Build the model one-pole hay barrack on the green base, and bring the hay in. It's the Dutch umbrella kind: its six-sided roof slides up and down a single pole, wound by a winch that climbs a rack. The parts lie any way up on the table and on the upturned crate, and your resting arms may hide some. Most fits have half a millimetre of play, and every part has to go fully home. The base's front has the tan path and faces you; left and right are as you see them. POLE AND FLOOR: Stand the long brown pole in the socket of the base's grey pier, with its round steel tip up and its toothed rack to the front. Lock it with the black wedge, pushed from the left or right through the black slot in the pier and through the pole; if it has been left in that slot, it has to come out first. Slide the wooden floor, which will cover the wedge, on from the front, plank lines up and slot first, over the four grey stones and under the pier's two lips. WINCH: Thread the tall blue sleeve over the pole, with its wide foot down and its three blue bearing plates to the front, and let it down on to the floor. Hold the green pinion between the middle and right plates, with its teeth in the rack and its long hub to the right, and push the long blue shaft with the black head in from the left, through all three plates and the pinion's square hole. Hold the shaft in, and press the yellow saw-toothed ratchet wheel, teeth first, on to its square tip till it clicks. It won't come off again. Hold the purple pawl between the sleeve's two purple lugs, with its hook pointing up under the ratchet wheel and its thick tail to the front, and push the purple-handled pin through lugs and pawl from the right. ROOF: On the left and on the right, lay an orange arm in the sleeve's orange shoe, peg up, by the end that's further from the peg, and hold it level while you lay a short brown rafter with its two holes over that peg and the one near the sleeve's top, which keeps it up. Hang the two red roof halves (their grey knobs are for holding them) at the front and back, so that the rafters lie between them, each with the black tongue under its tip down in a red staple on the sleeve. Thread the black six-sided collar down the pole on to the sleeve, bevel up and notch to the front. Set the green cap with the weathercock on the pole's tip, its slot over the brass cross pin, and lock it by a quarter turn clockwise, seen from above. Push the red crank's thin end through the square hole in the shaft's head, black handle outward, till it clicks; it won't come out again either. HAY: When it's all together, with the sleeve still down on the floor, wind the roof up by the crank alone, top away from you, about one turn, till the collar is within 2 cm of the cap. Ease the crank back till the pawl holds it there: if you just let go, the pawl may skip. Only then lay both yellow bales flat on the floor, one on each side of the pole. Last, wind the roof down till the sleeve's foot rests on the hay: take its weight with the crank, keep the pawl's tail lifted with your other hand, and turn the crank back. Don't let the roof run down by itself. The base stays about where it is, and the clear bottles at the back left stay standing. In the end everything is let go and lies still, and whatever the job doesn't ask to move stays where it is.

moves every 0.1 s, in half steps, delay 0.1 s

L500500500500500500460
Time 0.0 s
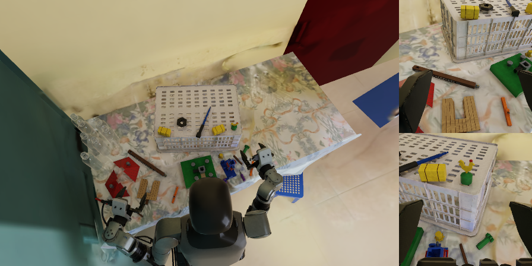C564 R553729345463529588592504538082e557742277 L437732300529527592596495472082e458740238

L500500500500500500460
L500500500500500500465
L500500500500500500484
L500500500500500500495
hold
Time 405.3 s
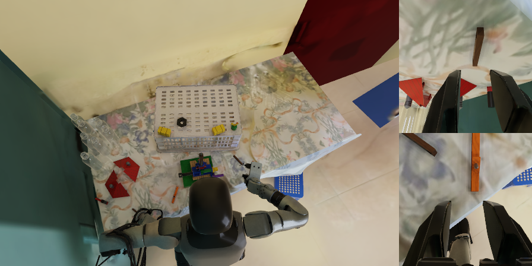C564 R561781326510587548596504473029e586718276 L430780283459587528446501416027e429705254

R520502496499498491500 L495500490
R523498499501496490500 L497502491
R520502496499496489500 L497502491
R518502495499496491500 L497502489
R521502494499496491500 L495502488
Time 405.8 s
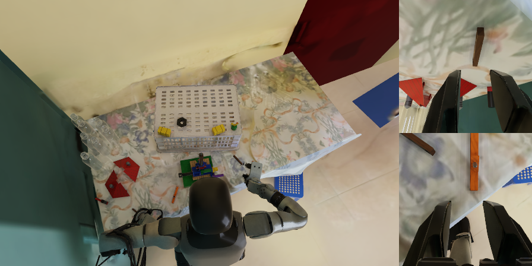C564 R561781326510587548596505472029e586719275 L430780283459587528446502416027e429705254

R518502495499496491500 L497500491
R521502494499498491500 L495500490
R520500496499498491500 L495500490
R518500495499496491500 L497502491
R518502495499496491500 L497502489
R518502495499496491500 L497502489
R518502495499496491500 L497502491
R518500495499496491500 L497502491
R518502495499496491500 L497502491
R514502496498498493500 L497502489
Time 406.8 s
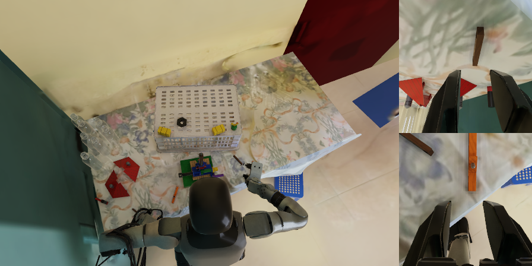C564 R562781326510587548596503473029e586719275 L430780283459587528446501416027e429705254

R514502496498498493500 L497502489
R514502496498498493500 L497502489
R512502495 L497502491
R511500497 L497502491
R511500497 L494508492e501504496
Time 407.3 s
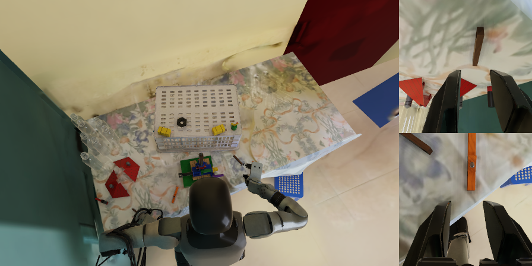C564 R562781326511587547596503473029e586719275 L430780283459587528446501416027e429706254

R511502497 L485522495496502505500e502516494
R511502497 L475540501496504505500e504528493
R511500497 L468550503496504505500e506534495
R511500497 L468552494492502504500e506532495
R511500497 L475540492492502504500e505524497
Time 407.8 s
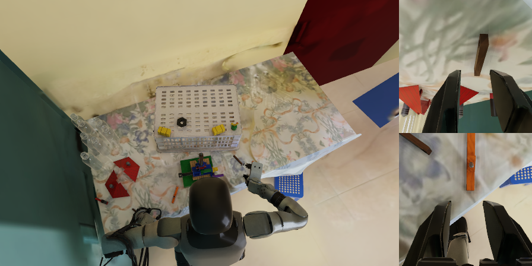C564 R562781326511587547596503473029e586719275 L427788286459586529445501417027e429710253

R509500497 L483522486492502504500e503510497
R511500497 L490508486495502503500
R509500499 L493504487
R507500498 L495502490
R509500499 L492500491
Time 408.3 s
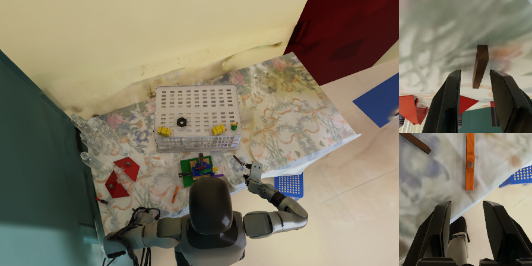C564 R563781326511588547596502473029e586719275 L426791285459587528444500417027e430713253

R509500499 L494500492
R509500499 L494500492
R509500499 L494500492
R509500499 L494500492
R509500499 L494500492
R509500499 L494500492
R509500499 L494500492
R507500498 L494500492
R505502497 L495500494
L497500497
hold
